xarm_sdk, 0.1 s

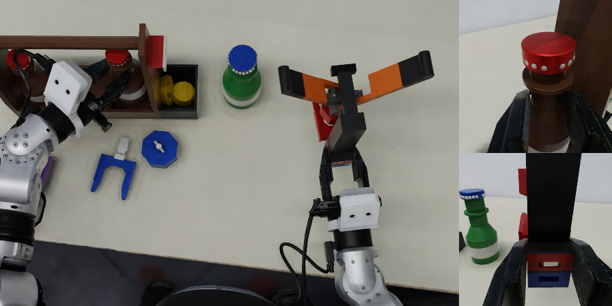R 315 -122 122, 98 22 2, 22 -98 0, 30. L 403 191 123, 80 -57 -20, -58 -82 1, 24. Camera 80 3 967, 25 3 -97, 11 -99 0
right.set_servo_cartesian([315.4, -121.9, 122.4, 10.3, -88.6, -177.8])
right.set_gripper_position(308)
left.set_servo_cartesian([402.8, 190.5, 123.0, 176.9, -78.5, -32.0])
left.set_gripper_position(249)

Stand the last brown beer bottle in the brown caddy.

right.set_servo_cartesian([315.3, -122.0, 122.5, 9.4, -88.6, -176.8])
right.set_gripper_position(0)
left.set_servo_cartesian([403.6, 188.7, 101.4, 178.8, -78.1, -34.4])
left.set_gripper_position(0)
